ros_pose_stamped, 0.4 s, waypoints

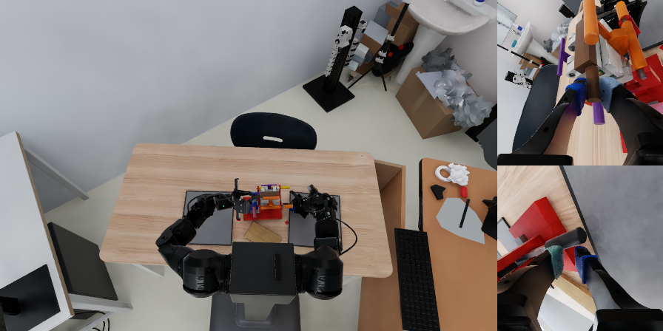R 337 -138 44, 19 60 -77, -43 -66 -62, 8. L 327 24 171, 31 -91 -29, -73 -3 -68, 13. Camera -111 17 1246, 47 2 -88, 2 -100 -2
right_pose: {position: {x: 0.3370, y: -0.1381, z: 0.0439}, orientation: {x: -0.910, y: 0.244, z: -0.015, w: 0.335}}
right_gripper: {position: 0.0079}
left_pose: {position: {x: 0.3266, y: 0.0240, z: 0.1711}, orientation: {x: 0.421, y: -0.685, z: 0.580, w: 0.134}}
left_gripper: {position: 0.0127}

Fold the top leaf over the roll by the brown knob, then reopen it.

right_pose: {position: {x: 0.3377, y: -0.1386, z: 0.0445}, orientation: {x: -0.909, y: 0.244, z: -0.018, w: 0.338}}
right_gripper: {position: 0.0075}
left_pose: {position: {x: 0.3481, y: 0.0223, z: 0.1989}, orientation: {x: 0.407, y: -0.684, z: 0.592, w: 0.126}}
left_gripper: {position: 0.0085}
